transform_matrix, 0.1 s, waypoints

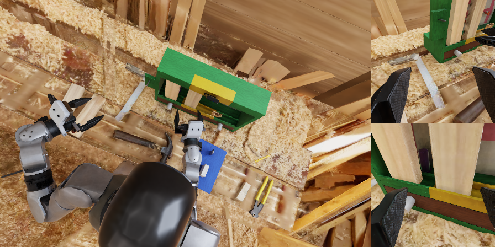R 331 19 101, 85 49 -19, 49 -87 -7, 72. L 166 267 205, 87 -41 -28, -41 -91 4, 61. Camera 71 32 857, 28 -3 -96, 46 -87 16
right matrix: 0.202 0.490 0.848 0.331 0.038 -0.869 0.493 0.019 0.979 -0.067 -0.194 0.101; gripper: 0.072
left matrix: 0.267 -0.413 0.871 0.166 -0.080 -0.910 -0.407 0.267 0.960 0.039 -0.276 0.205; gripper: 0.061

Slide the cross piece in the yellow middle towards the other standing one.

right matrix: 0.211 0.479 0.852 0.343 0.034 -0.875 0.483 0.017 0.977 -0.073 -0.201 0.096; gripper: 0.070
left matrix: 0.295 -0.469 0.833 0.166 -0.136 -0.883 -0.449 0.257 0.946 0.019 -0.324 0.196; gripper: 0.060
